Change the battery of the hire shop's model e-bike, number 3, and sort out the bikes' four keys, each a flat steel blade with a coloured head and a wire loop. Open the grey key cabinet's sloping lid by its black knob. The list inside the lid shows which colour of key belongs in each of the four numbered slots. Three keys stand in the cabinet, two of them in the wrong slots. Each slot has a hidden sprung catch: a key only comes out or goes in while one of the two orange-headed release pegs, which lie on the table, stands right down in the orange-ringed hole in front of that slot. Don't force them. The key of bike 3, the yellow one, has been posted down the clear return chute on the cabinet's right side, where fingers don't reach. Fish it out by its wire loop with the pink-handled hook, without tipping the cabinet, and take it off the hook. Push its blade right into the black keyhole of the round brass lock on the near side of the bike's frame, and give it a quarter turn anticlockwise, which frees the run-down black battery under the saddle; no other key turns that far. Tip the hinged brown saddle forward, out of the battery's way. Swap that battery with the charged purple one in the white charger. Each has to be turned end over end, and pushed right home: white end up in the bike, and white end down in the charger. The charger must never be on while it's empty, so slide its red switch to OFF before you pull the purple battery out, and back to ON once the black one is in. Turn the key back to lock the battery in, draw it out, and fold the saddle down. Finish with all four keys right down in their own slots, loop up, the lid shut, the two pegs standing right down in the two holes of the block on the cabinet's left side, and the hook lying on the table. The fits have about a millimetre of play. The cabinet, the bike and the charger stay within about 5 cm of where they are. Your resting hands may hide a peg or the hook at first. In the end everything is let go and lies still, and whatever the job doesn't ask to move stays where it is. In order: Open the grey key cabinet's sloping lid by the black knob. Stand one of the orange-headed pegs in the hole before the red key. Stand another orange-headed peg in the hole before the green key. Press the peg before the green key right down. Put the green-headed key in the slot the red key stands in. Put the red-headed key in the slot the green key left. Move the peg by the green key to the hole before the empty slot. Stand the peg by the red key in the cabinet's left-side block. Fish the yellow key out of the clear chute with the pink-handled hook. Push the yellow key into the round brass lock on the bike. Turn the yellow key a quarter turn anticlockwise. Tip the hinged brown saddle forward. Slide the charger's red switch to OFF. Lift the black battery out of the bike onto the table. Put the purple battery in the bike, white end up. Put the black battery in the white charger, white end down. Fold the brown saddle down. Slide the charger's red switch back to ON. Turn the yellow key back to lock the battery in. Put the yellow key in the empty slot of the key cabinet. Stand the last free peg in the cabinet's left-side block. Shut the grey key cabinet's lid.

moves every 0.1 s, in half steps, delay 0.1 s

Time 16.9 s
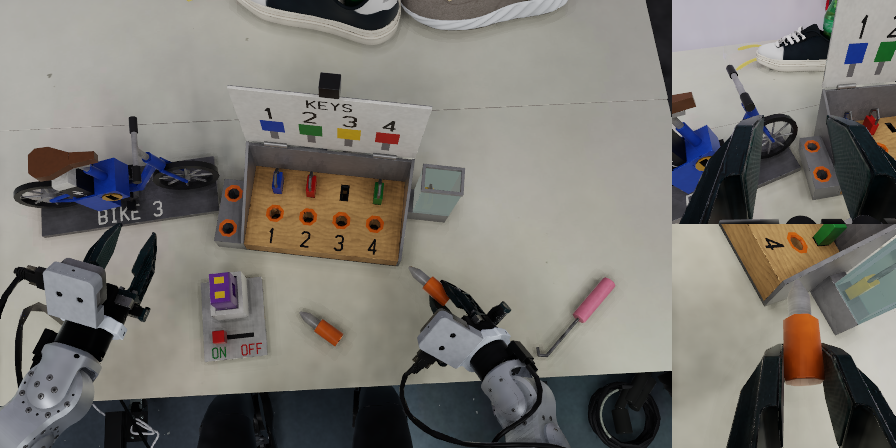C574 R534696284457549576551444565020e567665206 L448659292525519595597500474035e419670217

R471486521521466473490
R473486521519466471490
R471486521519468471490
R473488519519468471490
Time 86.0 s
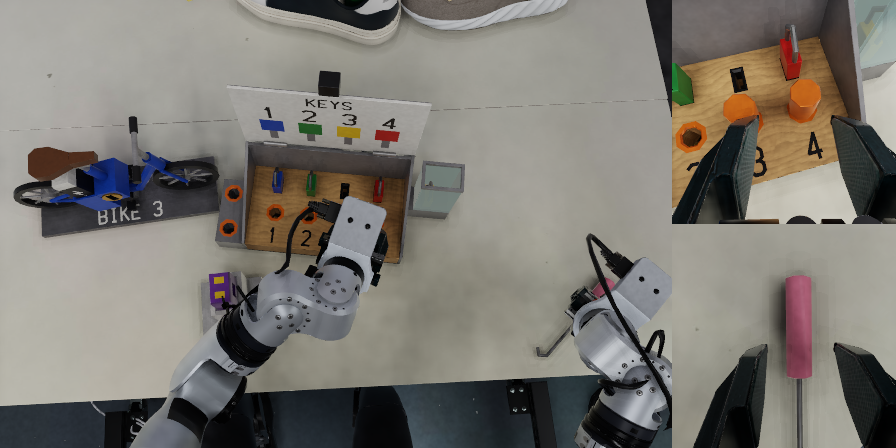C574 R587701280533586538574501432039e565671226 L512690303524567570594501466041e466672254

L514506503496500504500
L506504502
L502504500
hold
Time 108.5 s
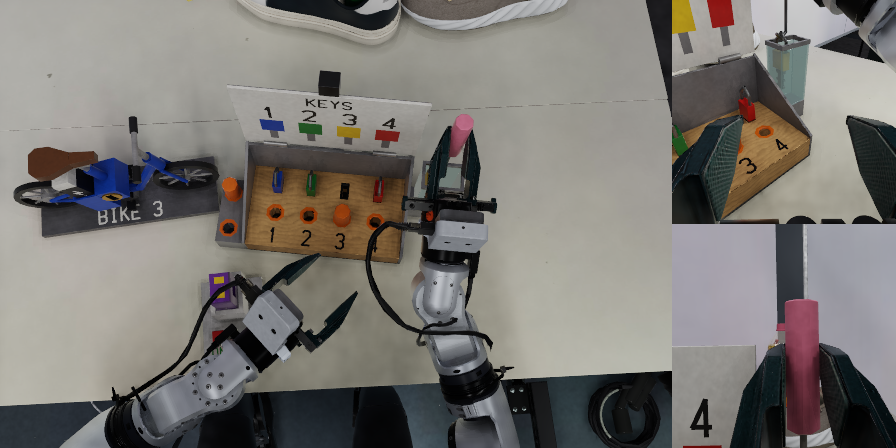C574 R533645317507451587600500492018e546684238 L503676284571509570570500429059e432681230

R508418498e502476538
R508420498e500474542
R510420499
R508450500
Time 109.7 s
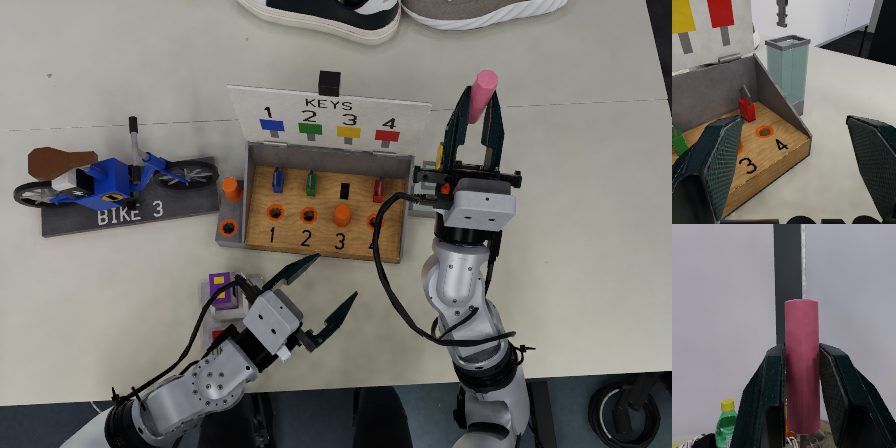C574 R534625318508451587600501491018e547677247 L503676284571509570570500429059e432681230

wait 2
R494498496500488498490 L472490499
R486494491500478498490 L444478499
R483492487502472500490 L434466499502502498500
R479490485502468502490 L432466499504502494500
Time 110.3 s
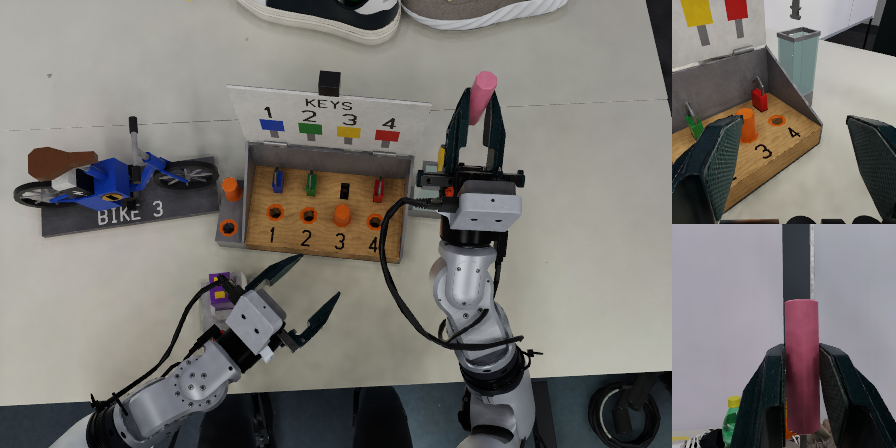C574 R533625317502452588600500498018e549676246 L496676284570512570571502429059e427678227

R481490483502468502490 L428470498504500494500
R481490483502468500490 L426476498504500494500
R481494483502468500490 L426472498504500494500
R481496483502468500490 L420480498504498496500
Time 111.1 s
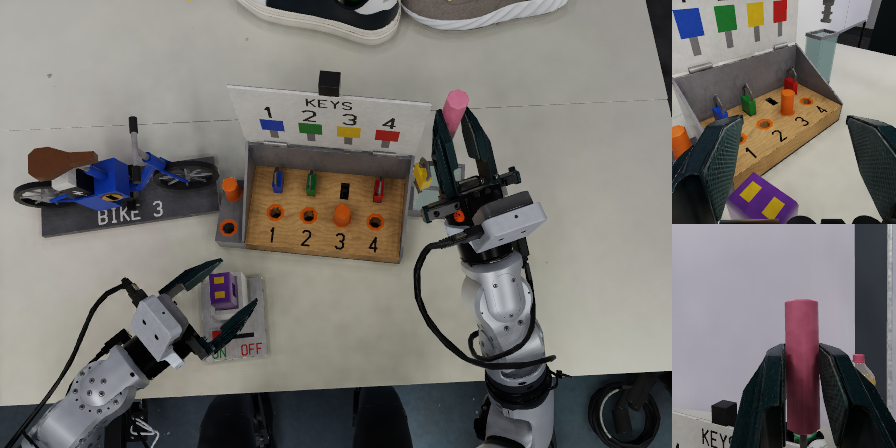C574 R526624311468451581593500537018e553676242 L475671282574510566566502425059e416664214

R479510475500454502490 L539518516489536519500
R479512473500454500490 L539518516489536519478
R481516473500454500490 L541518514487536521478
R483516473498454502490 L539518514487536521488
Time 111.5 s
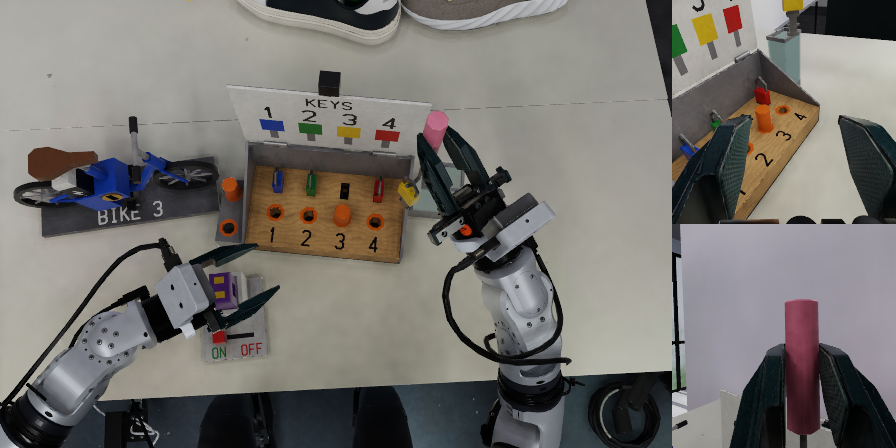C574 R521626307447452569579500561018e555676240 L484670285587519546546508411044e417663228

R483516471498454502490 L539516514487536523500
R483516471498454504490 L539510514487534521500
R483518471498454504490 L539510514487534523500
R484520469498454504490 L539506514487532523500
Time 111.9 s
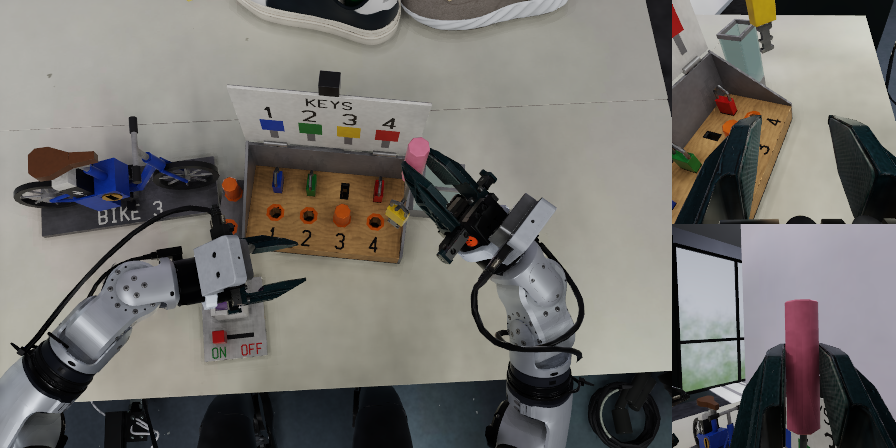C574 R518629301430452552559501581018e556675240 L493670286592531522521507402038e422661242

R482518469498454502490 L539500516489532521500
R489512479498470502490 L521502513491520516500
R491510482498474502490 L517502513491516514500
R491510482498474502490 L517496511493514512500
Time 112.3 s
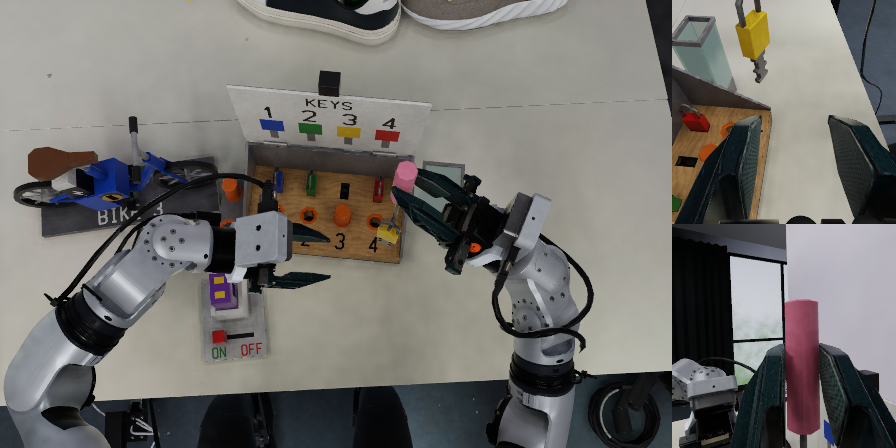C574 R515631297420451535540501592018e556675241 L500670287590543502501502400038e430656253

R489510481498474502490 L523488511497516510500
R491510486498478502490 L517492511497512510500
R494506492498486502490 L509492510500506506500
R496506492498486502490 L501492510
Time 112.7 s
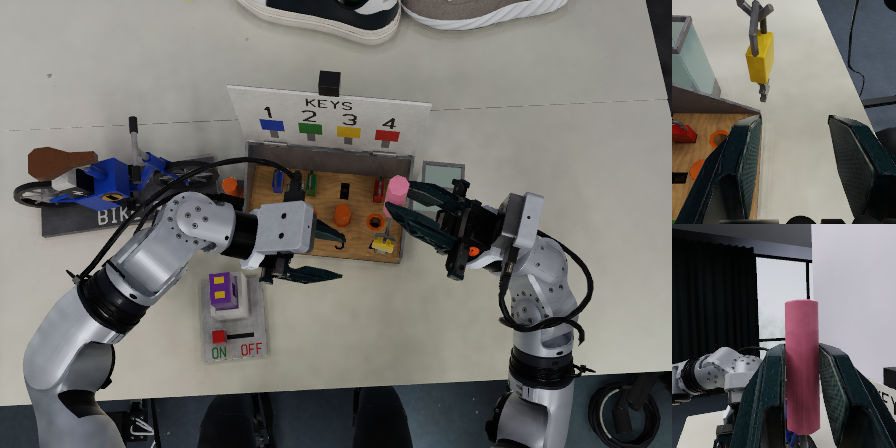C574 R514633294416451525528502596018e556674242 L504670287587548491491499400038e435654258

R495506488498482502490 L497490510
R493506486498480502490 L500488508
R493506486498478502490 L500488508
R495506486498480502490 L500488508
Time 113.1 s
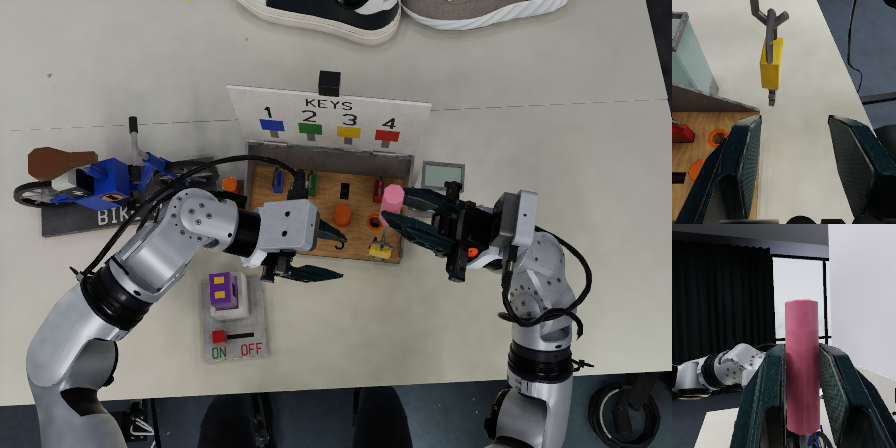C574 R513634292415451517518502598018e556674243 L504671287586549491490498401038e436653258

R496504492498488502490 L500490508
R498502496498494502490 L500492506
L500494504
L500496500
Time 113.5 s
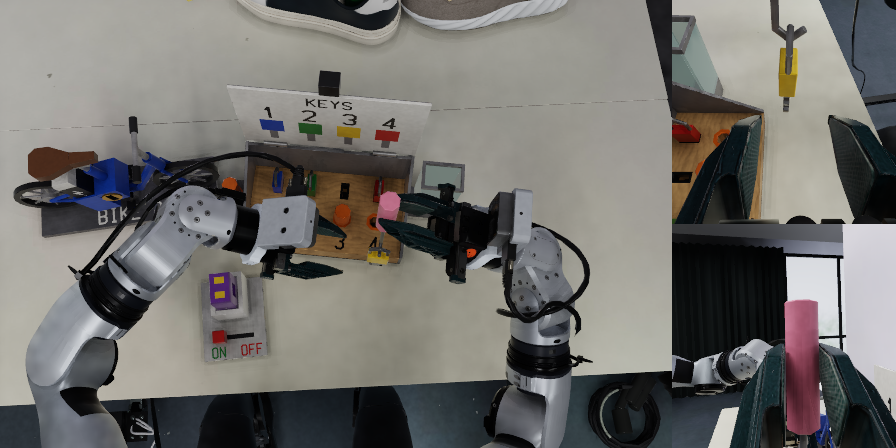C574 R512635291414451512512502599018e555673243 L504670288587549492491499400038e436653258

hold
hold
hold
hold
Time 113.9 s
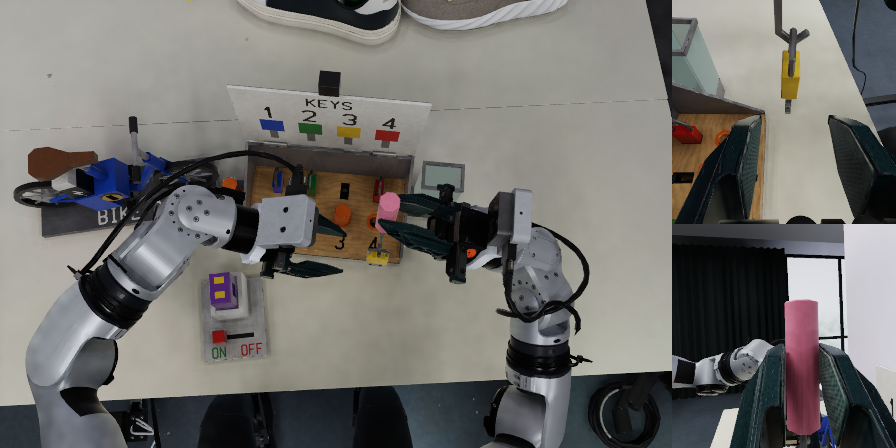C574 R512635291414450512512503599018e555673243 L504669288587549492491499400038e436653259

hold
L520508501
L540514500504502500500
L552524499
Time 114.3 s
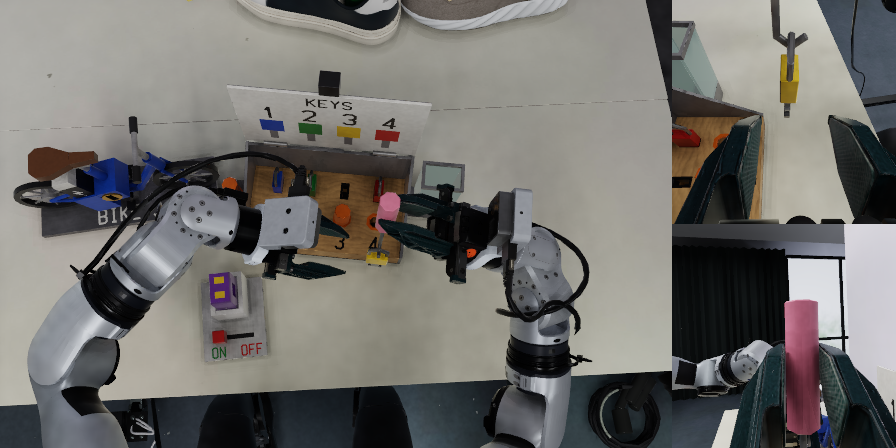C574 R512634291414450511511503599018e555673243 L506669287587548491490500401038e437653259

L550530501
L534522500
L512514503
L502506502502500500462
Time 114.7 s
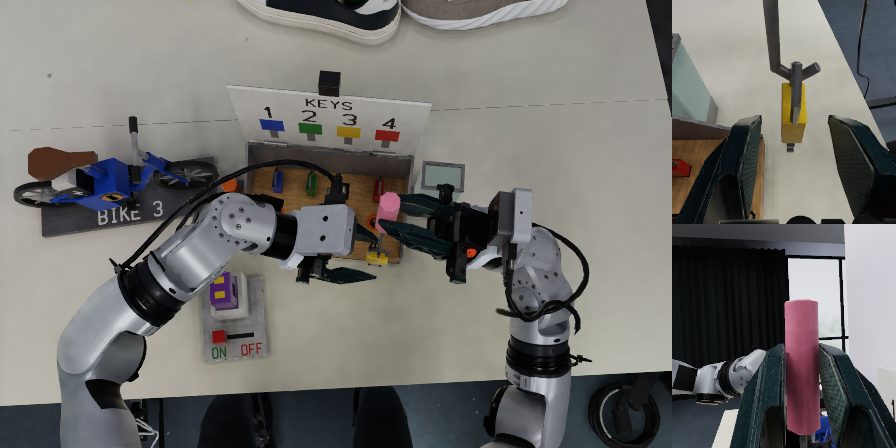C574 R512634291414450511511503599018e555673243 L513673287587549491489501401038e443655261

L502504500500500500462
L502504500500500500477
L500504500498500500489
L500504500500500500489
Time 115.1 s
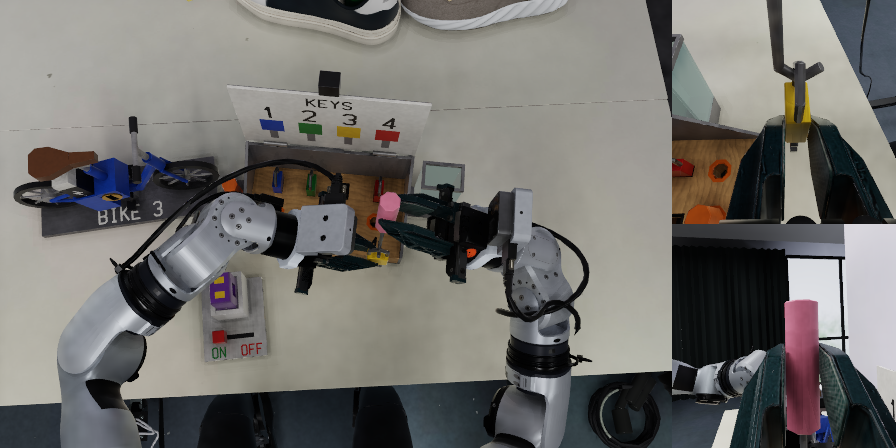C574 R512634291414450511511503599018e555673243 L513673287587549492489502401012e443655261

L500504500500500500489
R499506486514502499490
R497512474528502495490
R496518462538504494490
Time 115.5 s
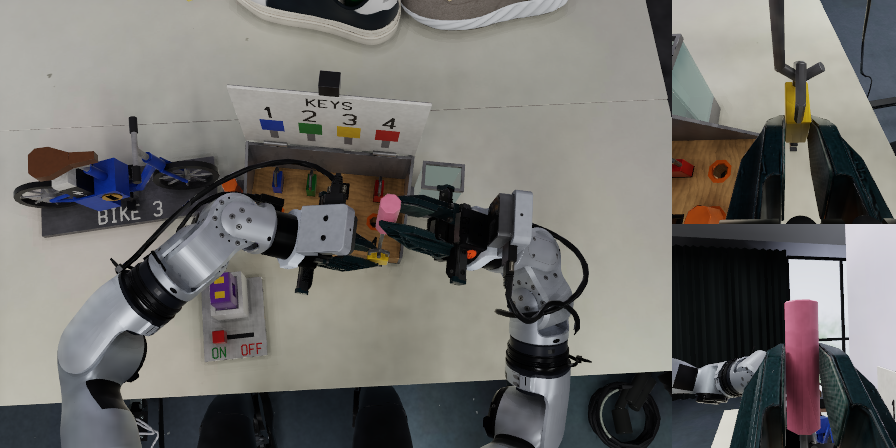C574 R512635290414450509511499599018e555674243 L514673287587549492489502401012e443655261

R496518462540504494490
R496518462538504494490
R496514466536504494490
R497512474526502495490
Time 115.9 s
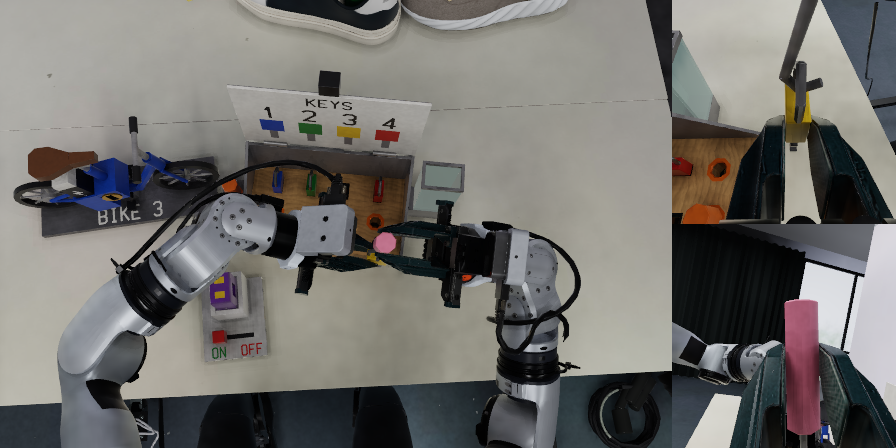C574 R511638283413451499511477597018e554677241 L513674287587549492490502401012e443655261

R499508486516502497490
R498506494506502498490
R500504498
hold
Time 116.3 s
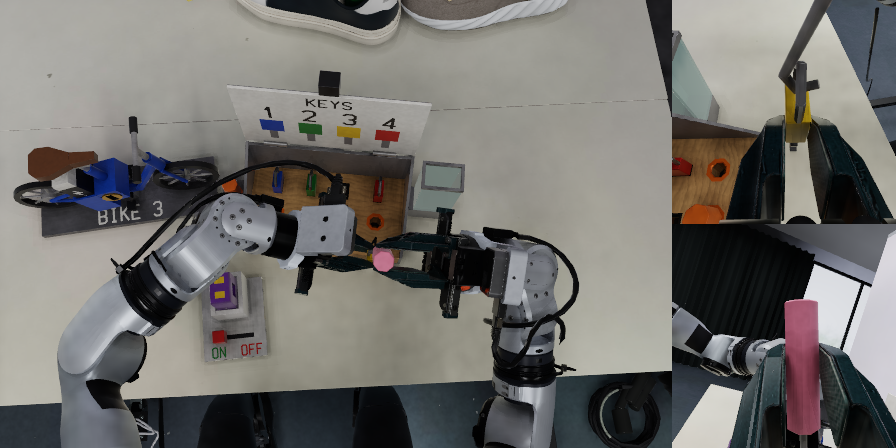C574 R511638280412452494512468594018e553678241 L513674287587549491489502401012e443655261

R500504506
R501504514
R501504518
R501504520
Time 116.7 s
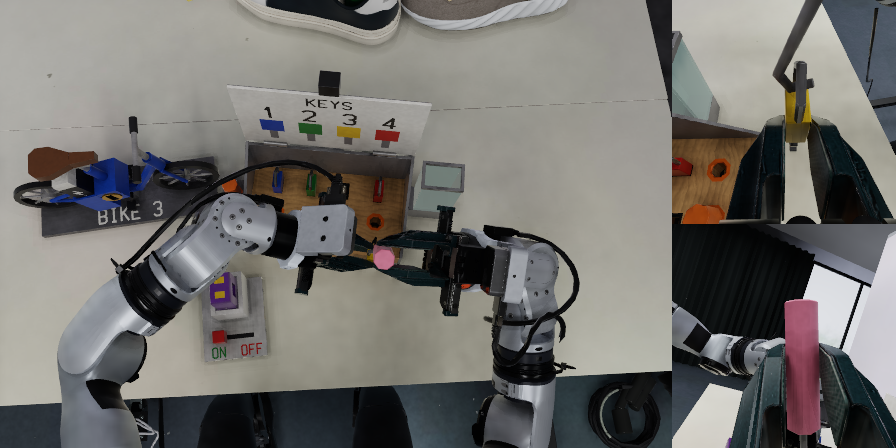C574 R511638281412452494512467594018e553677241 L513673287587549492489502401012e443655261

R499506520
R499506520e505486512
R499506514e508488506
R500502506
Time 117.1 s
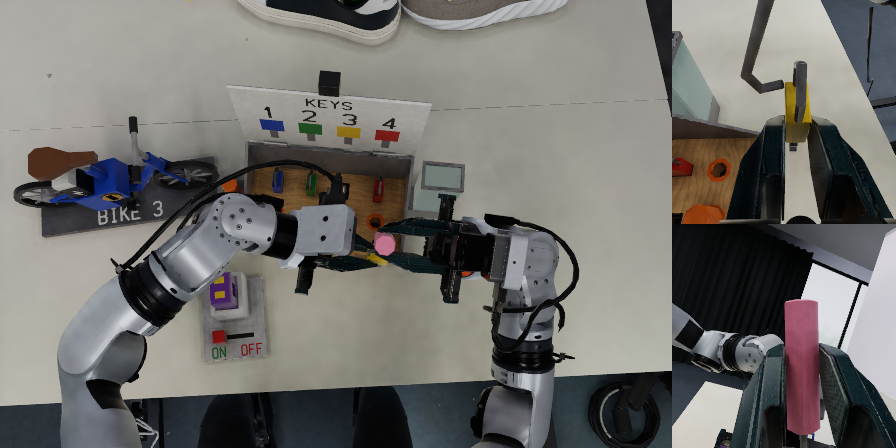C574 R511639284412453495512467594018e552676243 L513673287587549492490502401012e443655261

hold
hold
hold
R509496526498502498490
R519490551496502494490
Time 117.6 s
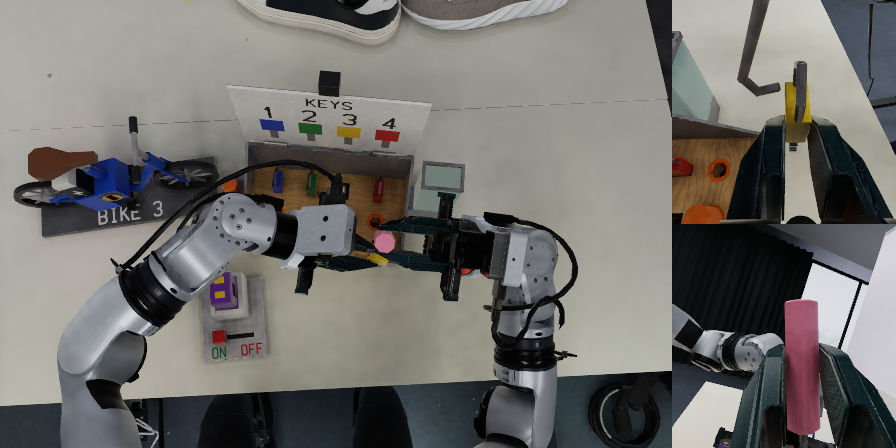C574 R512638285412453495512468594018e553675244 L513673287587549492490502401012e443655261

R524512547489510481490
R520542531479518471490
R517558513478520465490
R514554505480518463490
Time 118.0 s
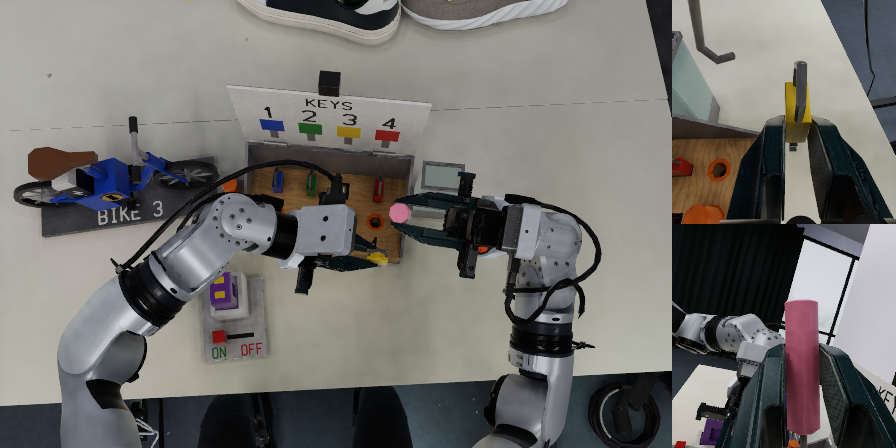C574 R516641292407463504515473595018e556670246 L513673287587549492490502401012e443655261

R516554503482518461490e542478462
R516556501480518461490e540474462
R518560499480516463490
R520558497480514465490
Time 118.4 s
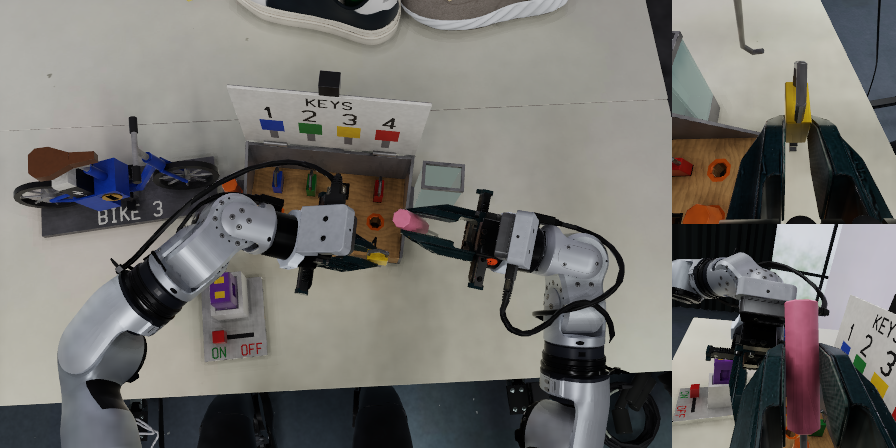C574 R519651292403487518521481596018e563667239 L513673287587549492490502401012e443655261

R528562499480516463490
R532562500480516461490
R534564500480514461490 L476506505511506511490
R536564500480514461490 L449512511523512519490
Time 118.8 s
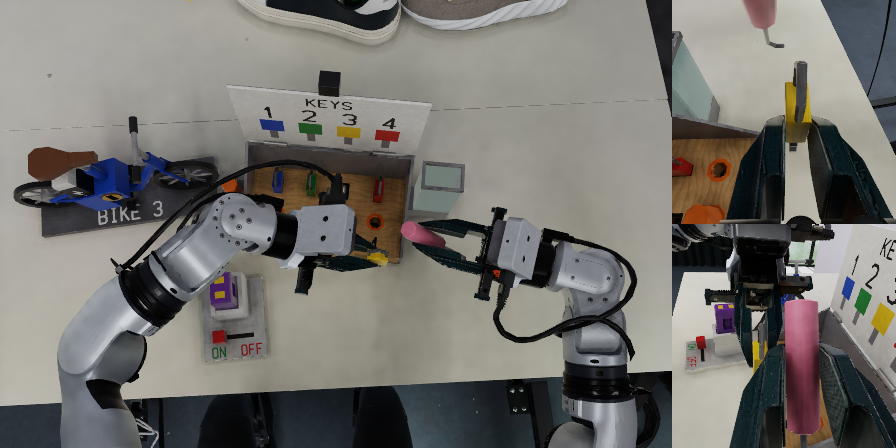C574 R524662292404512526525488596018e567663234 L513673288587549492490502401012e442655260

R540566498478514461490 L435516513533518526490
R544566496478514461490 L433518511535520526490
R548566496478514459490 L431518513535520526490
R550568495478514461490 L433518513535520526490
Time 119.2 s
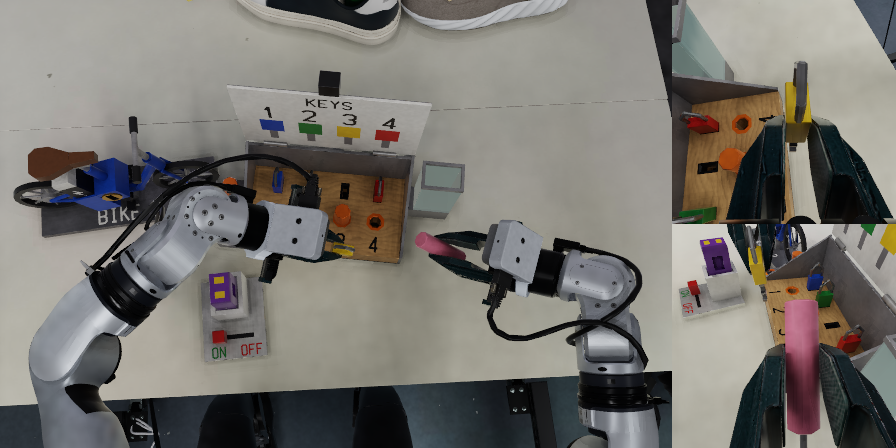C574 R530673291412537530530494595018e569658232 L501676291579562495480518404012e437651259

R552568493478514459490 L433516513535520528490
R554568493478514459490 L431516515535520528490
R559568491478514459490 L429516514535520528490
R559566491478512459490 L431516515533520528490
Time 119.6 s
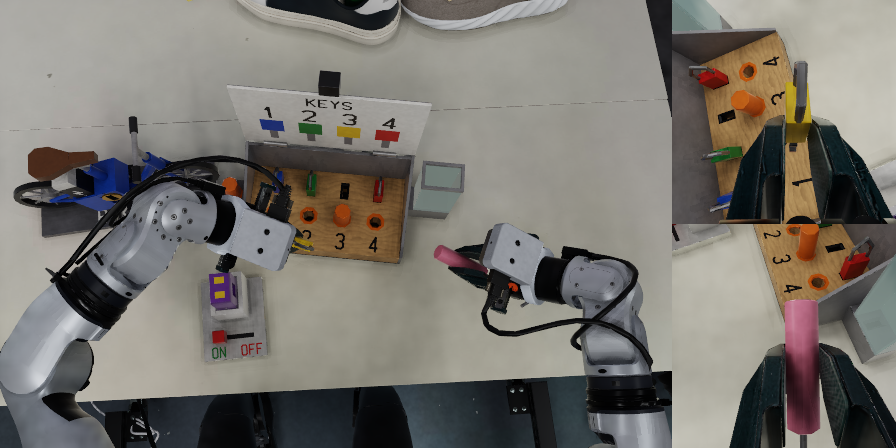C574 R538685289426561528535499594018e570655231 L489678294568574501466533412012e432649256

R563566489480514459490 L429516516533518528490
R565566489480514457490 L427516516533518528490
R563572487480514461490 L427516514533518528490
R557574489482512463490 L427518512531518528490
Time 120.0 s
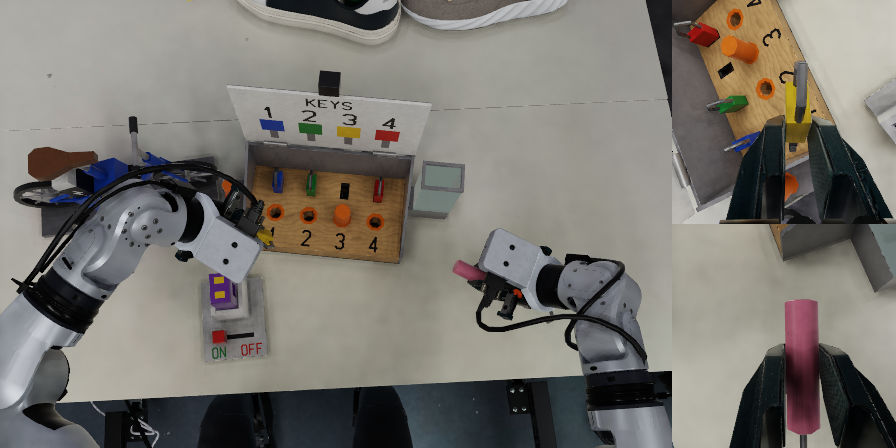C574 R547696287443579523540502592018e570653231 L476680297555583511450544425011e427646253

R540570492489510477490 L425520512531518528490
R526562497497506488490 L425520510531518528490
R516538501500504494490 L426522506531518530490
R512518501 L424522504531518530490
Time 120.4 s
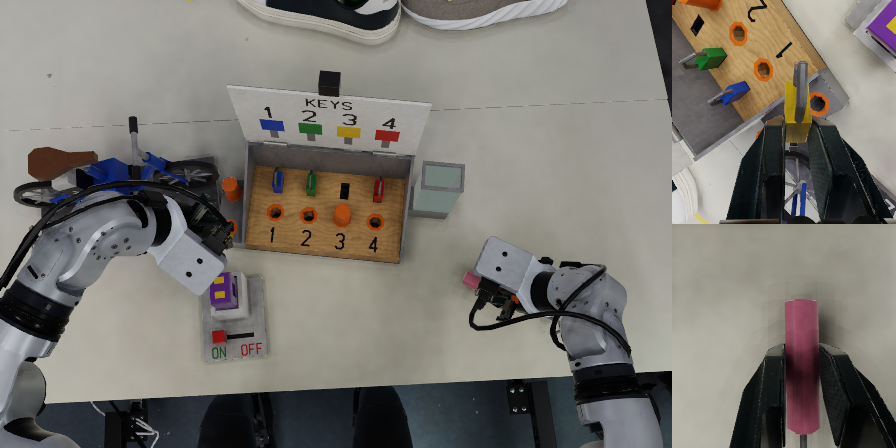C574 R551707286453586520543503590018e570656233 L463682299543587523435547440011e423645249

R512506501500502496523 L426524500529520529490
R510504501500502498523 L428526494529522529490
R510502501500502498518 L426526492526522531490
R508500500 L424526492526522531490
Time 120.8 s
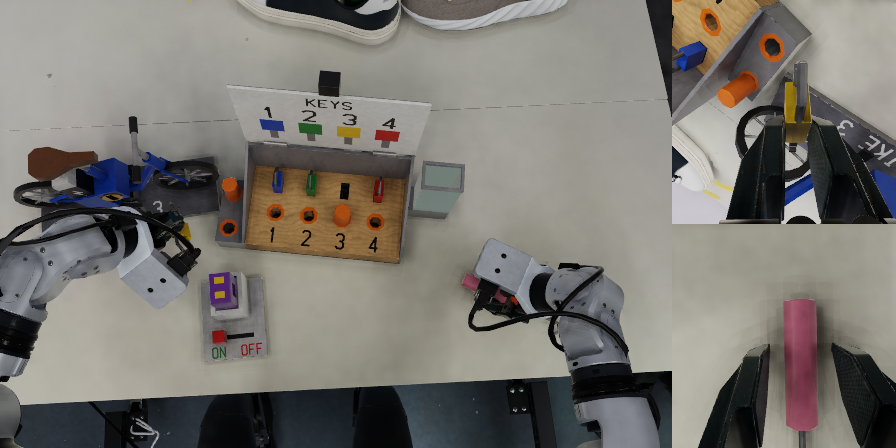C574 R552709286454587520543502590038e569657233 L450686300531588535421544457011e419644243

R506500500 L428522496527522529490
R506500502 L430520498525520527490
R504498502 L450514499517514521490
R508486498 L460510500511510517490
